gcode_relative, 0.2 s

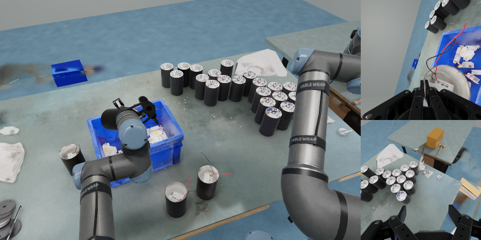R 344 -709 574, 36 -46 -81, -83 -56 -4, 88. L 562 84 459, 88 0 -47, -44 -32 -84, 6. Camera -164 113 1103, 66 -24 -71, -34 -94 0

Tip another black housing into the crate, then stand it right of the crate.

T2 G91 G1 X35.0 Y-6.3 Z12.3 A8.5 B-8.2 C-4.7 S0.2
